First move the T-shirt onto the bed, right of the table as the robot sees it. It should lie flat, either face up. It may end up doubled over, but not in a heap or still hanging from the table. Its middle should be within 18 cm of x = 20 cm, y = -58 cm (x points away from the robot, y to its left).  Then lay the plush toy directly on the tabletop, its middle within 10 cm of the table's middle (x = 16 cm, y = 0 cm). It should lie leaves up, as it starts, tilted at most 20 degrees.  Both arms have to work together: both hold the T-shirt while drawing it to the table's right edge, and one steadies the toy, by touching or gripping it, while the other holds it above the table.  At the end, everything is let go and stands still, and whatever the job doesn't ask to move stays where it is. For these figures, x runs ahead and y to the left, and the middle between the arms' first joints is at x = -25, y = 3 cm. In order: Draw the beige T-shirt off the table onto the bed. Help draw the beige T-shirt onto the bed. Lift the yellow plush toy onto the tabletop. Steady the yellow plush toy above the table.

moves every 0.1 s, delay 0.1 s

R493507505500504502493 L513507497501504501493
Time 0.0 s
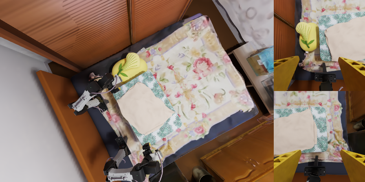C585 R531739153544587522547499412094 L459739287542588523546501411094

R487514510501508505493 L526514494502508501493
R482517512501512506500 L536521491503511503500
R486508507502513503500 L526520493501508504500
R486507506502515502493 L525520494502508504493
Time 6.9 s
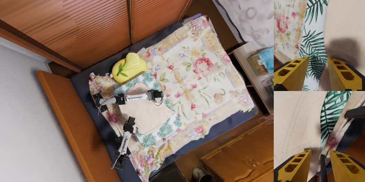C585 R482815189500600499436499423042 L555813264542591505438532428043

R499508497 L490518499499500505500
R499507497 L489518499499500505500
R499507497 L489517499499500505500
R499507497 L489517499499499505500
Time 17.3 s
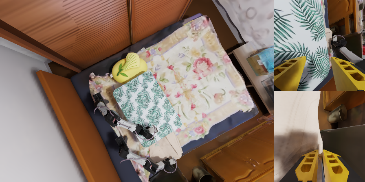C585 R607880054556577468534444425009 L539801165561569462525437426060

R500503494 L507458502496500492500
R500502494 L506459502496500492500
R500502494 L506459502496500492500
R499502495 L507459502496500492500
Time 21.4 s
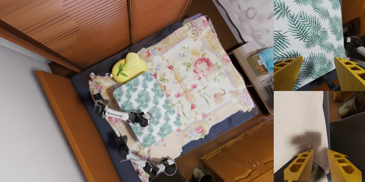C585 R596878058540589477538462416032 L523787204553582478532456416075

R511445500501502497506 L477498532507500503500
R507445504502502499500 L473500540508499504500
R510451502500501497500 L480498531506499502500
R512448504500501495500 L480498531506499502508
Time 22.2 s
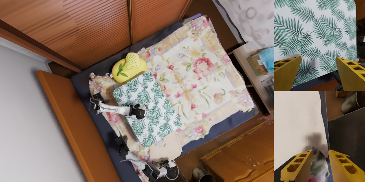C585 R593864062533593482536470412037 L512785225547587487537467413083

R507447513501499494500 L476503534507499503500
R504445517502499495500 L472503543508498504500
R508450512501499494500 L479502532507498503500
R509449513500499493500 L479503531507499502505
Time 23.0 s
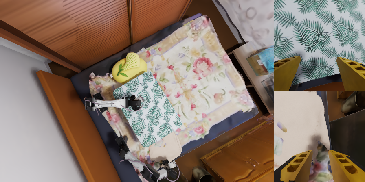C585 R588849070531594485535474410037 L502784246543590498542478412087

R503451517501498493500 L475506533507498503500
R499449521502498494500 L470508540507497504500
R504454516501498493500 L476506528506498503500
R504453517501498493500 L477506528506499503500
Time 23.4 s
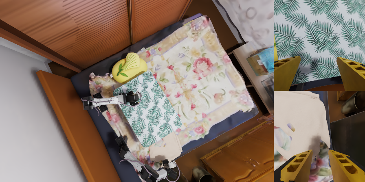C585 R586841074532594487536476410037 L497784257542591504545483412087

R500454519502498493500 L475508531506498504500
R497451522502497494500 L471509539506497504500
R502456518501497493500 L476508527505498503500
R502455518501497493500 L476508526505499503500
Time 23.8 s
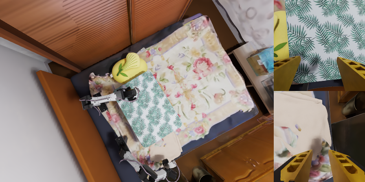C585 R584834079533594490536477410037 L491785267540591509548487413087

R498457520503497494500 L475509529505498503500
R495454524503497494500 L473509537506497503500
R500458519502497493500 L479508526504498502500
R499457520502496493500 L479509525504499502506
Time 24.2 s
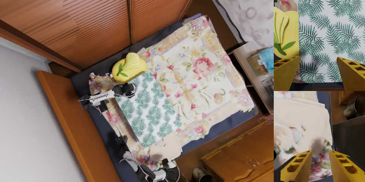C585 R582826084534594492538479410037 L486786278538591514552492415087

R496458522503496494500 L477510528504499503506
R492456525504496495500 L473512534504498503500
R498461520503496494500 L479510522503499503500
R498460520503496493500 L479513521502500503500
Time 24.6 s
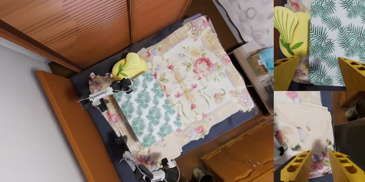C585 R579818090534594497540482410037 L479788290536591520556496417093

R494461522504495494500 L479515524502500503500
R490458527505494495500 L474518531501499504500
R496462522503495493500 L480518519500500504500
R496462522504494493500 L481523518499501505500
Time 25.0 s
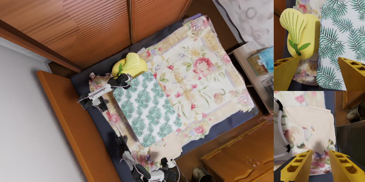C585 R576812094534594501542486411037 L475788300535590524558500418093

R492463524505493494500 L481526521498500504500
R489460527506493495500 L476530527497499505500
R495464522504493494500 L481525516497500504500
R495463523504493493500 L483525515497501504500
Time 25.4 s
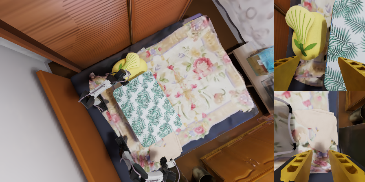C585 R573805101534594508546491411037 L468793311531591526560502420093

R492464525504492494500 L484526519496501503500
R490460529505491494500 L480531526495500504500
R494464523504492493500 L487523518497500503500
R494465523504492493500 L491518520498501501500
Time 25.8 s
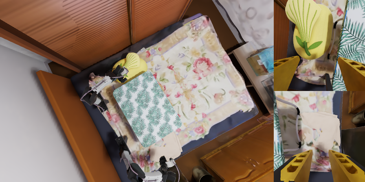C585 R570799106533593513549495413037 L463800317527593523561501421093

R491465524505491493500 L491518525498501500500
R490461527505490493500 L487524529497500501500
R494463523504491492500 L489521520497500501500
R495466521503492492500 L492518515497501501500
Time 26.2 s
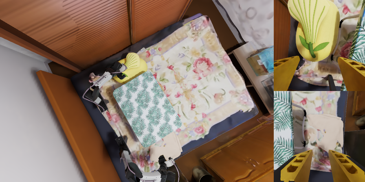C585 R567794111532593519553500415037 L458806326526594521562501422093

R496469519503493492500 L495514515
R497468518503493492500 L495514515
R497469516502493492500 L494514511498501500500
R499471514502493492500 L496512509498500500500
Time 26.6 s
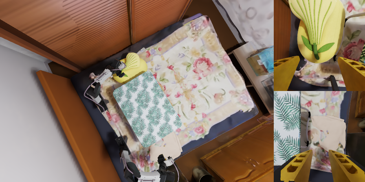C585 R564790115530592524555503417037 L456810331525595520562500422093

R501471512501494491500 L497510507
R502471511501494491500 L498510506498500500500
R502470511501495490500 L498510505
R502469511501495490500 L497510506
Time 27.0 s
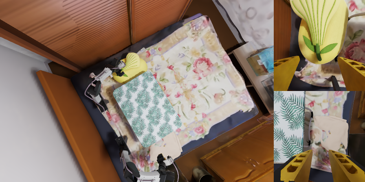C585 R563789117529592526557506418037 L455812334524595519562500422093

R502469511501495490500 L496510505498500500500
R502472510501495491500 L498509503
R504474508500495491500 L500507500
R505475507500495491500 L500506499
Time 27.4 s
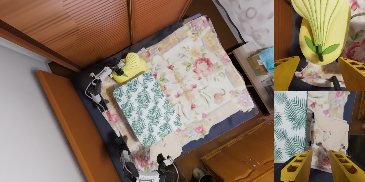C585 R562787119529592528558506419037 L454813336524595519562500422093

R505475507499496491500 L501506499
R505476507499496491500 L500506499
R504476506499496491500 L500506498
R504479504500497492500 L500505499
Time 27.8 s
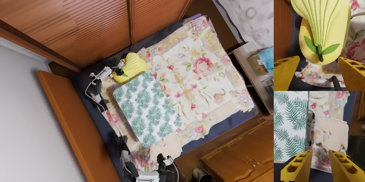C585 R562785119530591528559505420037 L454814336524595519562500422093

R504486502500498494500 L500503499
R502495501500499497500 L500502499
hold
hold
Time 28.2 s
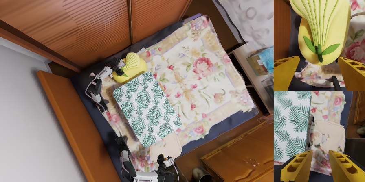C585 R563781120535589529561501421037 L454814336524595518562499422093

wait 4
R499502500
R499502500
R499502500
R499502500
R499502501
R499502500
R499502500
R499502500
R499502500
R499502500
R499502500
R499502500 L506513505
R499502500 L513525510
L514528510
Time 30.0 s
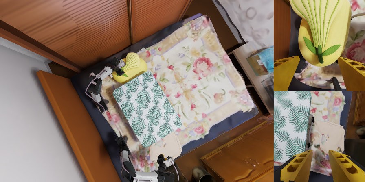C585 R563781120536589529561501421037 L454817336524595518562499422093

L516525514500498500500
L521520519503499499500
L519510517504499499500
L515512512
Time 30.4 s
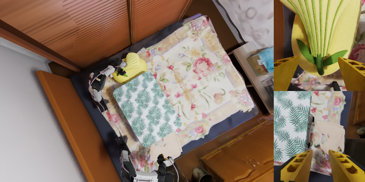C585 R563781120536589529561501421037 L457829339523596515563497422093

L513512513503499500500
L512511513503499500500
L512510512
L514505513503500500500
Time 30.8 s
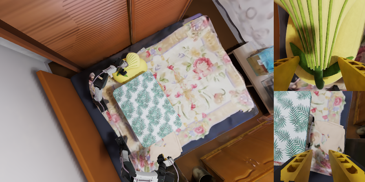C585 R563781120536589529561501421037 L459837340523596514563496423093

L515502515504500499500
L513502513504500500500
L511503511
L511504510
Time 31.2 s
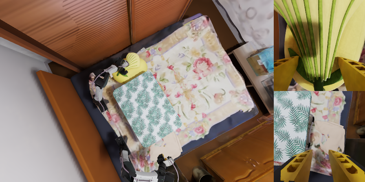C585 R563781120536589529561501421037 L462838342525596516563497422093

L511505510
L510507509
L508507508
L506507506
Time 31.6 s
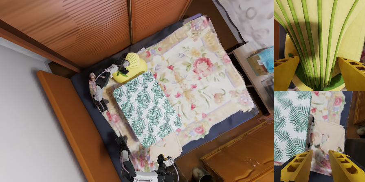C585 R563781120536589529561501421037 L464838345526595517562497422093

L504506504
L503505503501499503460
L503505503501499503460
L500506503501500504460
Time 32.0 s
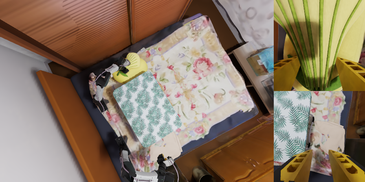C585 R563781120536589529561501421037 L466838345527595517563495423076

L500506502501500504460
L500506502501500504460
L500506502501500504460
L500506502501500504490
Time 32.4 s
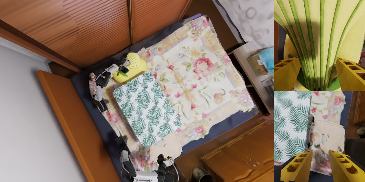C585 R563781120536589529561501421037 L466838345527595517564495423076

L500506502501501504490
L500506502501500504490
L500506502501500504490
L500506502501500504490
L500506502501501504490
L500506502501500504490
L500506502501501504490
L497492507501501504490
L494479513501501504490
L495476515502500503490
L497464522505501501490
L497451529506500499490
